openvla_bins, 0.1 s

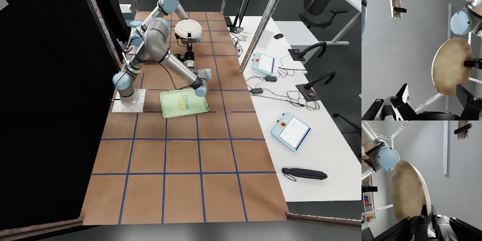R 60 -597 1003, -1 -98 -20, 3 20 -98, 10. L 52 -775 1163, 3 12 -99, 3 99 13, 88. Camera 988, 1 -50 -87

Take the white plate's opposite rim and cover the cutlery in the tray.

128 128 128 128 128 128 0 128 128 129 128 128 128 254
